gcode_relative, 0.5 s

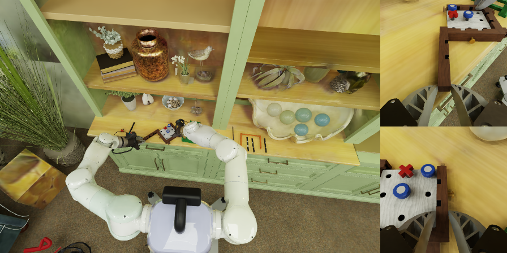R 623 98 26, 47 42 -78, 67 -74 0, 15. L 539 325 14, 50 -55 -66, -74 -67 0, 15. Camera -100 -33 1222, 54 3 -84, 7 -100 1

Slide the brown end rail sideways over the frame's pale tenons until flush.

T1 G91 G1 X0.0 Y0.0 Z0.0 A0.0 B0.0 C0.0 S0.0
T2 G91 G1 X31.5 Y-33.6 Z0.4 A0.0 B0.0 C0.0 S0.0
